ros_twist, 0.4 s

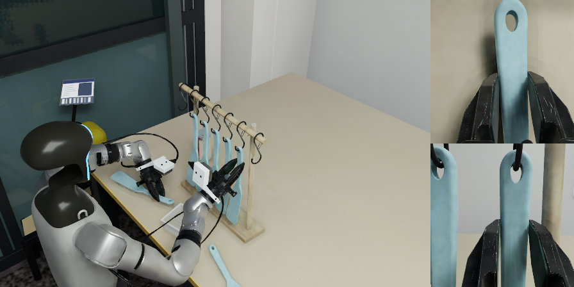R 433 -98 250, 87 -3 49, -4 -100 1, 20. L 325 152 22, 2 -57 -82, -96 -25 15, 20. Camera -218 -757 957, 54 62 -57, 76 -65 0

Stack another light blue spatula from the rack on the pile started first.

right_twist: {linear: {x: -0.031, y: -0.007, z: 0.007}, angular: {x: -0.16, y: 0.45, z: 0.04}}
right_gripper: {position: 0.000}
left_twist: {linear: {x: 0.001, y: -0.001, z: -0.010}, angular: {x: 0.00, y: -0.01, z: -0.01}}
left_gripper: {position: 0.034}
